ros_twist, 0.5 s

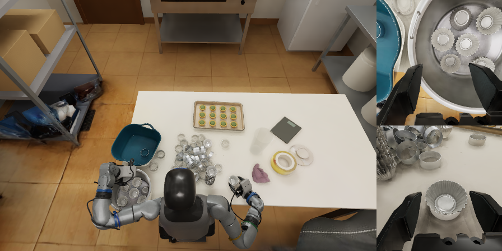R 167 -271 28, 81 47 -34, 50 -86 0, 62. L 161 284 147, 12 -22 -97, -99 -2 -12, 58. Camera -193 -20 1123, 56 -1 -83, -3 -100 -1

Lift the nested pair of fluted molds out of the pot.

right_twist: {linear: {x: -0.024, y: -0.015, z: 0.060}, angular: {x: 0.00, y: 0.00, z: 0.00}}
right_gripper: {position: 0.062}
left_twist: {linear: {x: -0.020, y: 0.020, z: -0.039}, angular: {x: 0.45, y: 0.04, z: -0.54}}
left_gripper: {position: 0.060}
